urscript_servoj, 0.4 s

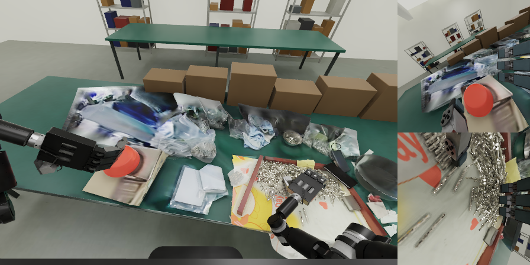R joints 113 -75 -115 -12 93 -82 -43, 500 -543 28, 7 -16 -98, 2 99 -16, 114, tips -113 -42 143, -163 -175 128, -136 -195 128, -110 -215 123. L joints -92 -43 -143 114 -106 -125 -64, 478 410 385, 90 30 -33, 31 -95 -2, 114, tips -112 41 144, -161 174 130, -136 197 129, -109 215 122. Torso joints 104. Base. Camera 42 0 884, 72 -1 -70, 0 -100 1
servoj([1.9786, -1.3060, -2.0086, -0.2176, 1.6282, -1.4384, -0.7443]) # right
rq_move(0) # right
set_thumb([-0.113, -0.042, 0.143]) # right
set_index([-0.163, -0.175, 0.128]) # right
set_middle([-0.136, -0.195, 0.128]) # right
set_ring([-0.110, -0.215, 0.123]) # right
servoj([-1.6108, -0.7544, -2.4948, 1.9929, -1.8447, -2.1755, -1.1092]) # left
rq_move(0) # left
set_thumb([-0.112, 0.041, 0.144]) # left
set_index([-0.161, 0.174, 0.130]) # left
set_middle([-0.136, 0.197, 0.129]) # left
set_ring([-0.109, 0.215, 0.122]) # left
set_torso([0.104])
set_base([0.000, 0.000, 0.0000])

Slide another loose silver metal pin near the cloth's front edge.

servoj([1.9315, -1.2987, -2.0013, -0.2802, 1.6324, -1.4529, -0.7614]) # right
set_index([-0.163, -0.175, 0.127]) # right
set_ring([-0.109, -0.214, 0.123]) # right
set_index([-0.160, 0.174, 0.130]) # left
set_base([0.000, 0.000, 0.0011])
